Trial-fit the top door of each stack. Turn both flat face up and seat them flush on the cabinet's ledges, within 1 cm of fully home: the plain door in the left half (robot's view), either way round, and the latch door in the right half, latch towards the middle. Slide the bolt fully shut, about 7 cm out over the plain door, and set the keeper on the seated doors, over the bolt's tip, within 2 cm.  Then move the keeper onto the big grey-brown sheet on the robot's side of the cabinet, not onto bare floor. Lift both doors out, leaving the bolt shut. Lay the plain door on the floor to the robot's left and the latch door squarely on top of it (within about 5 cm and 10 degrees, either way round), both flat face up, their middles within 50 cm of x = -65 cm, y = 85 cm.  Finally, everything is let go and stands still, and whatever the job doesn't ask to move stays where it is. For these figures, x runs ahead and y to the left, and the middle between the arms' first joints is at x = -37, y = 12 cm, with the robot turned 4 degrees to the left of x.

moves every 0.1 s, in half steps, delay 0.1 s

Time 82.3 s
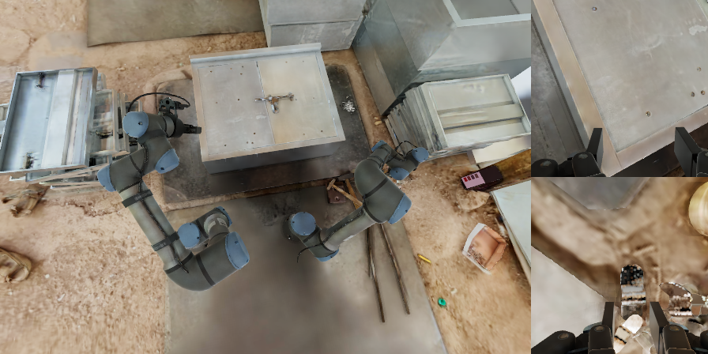C572 R710839368504600504565495576028 L437725373531584544594477476056

R500500500
R500502500
R500504500
R500506500
R500508500
R500508500
R500508500
R500508500
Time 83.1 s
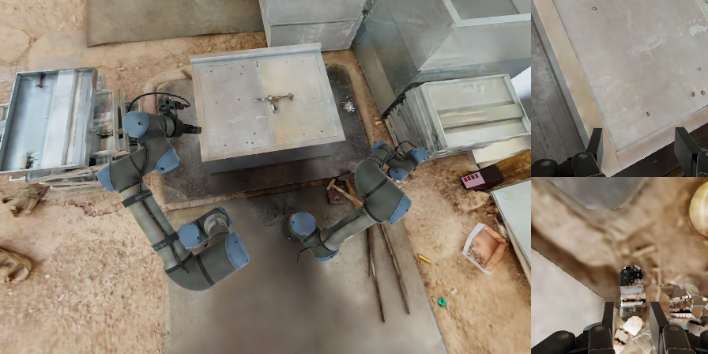C572 R710840368504600504565495576028 L437725373531584544594477476056

R498508499
R498508499
R500508500
R500508500
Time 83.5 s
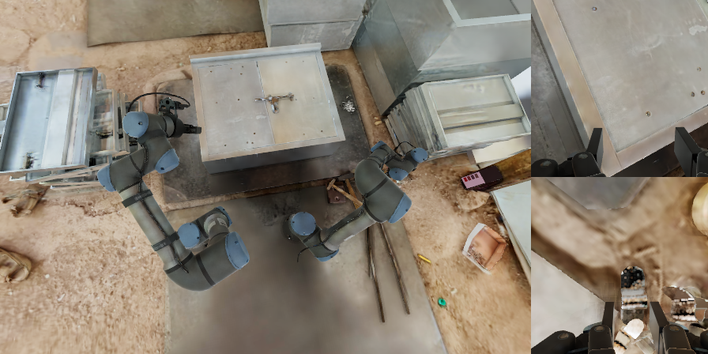C572 R710841368504600504565495576028 L437725373531584544594477476056

R500508500
R500506500
R500508500
R500508500
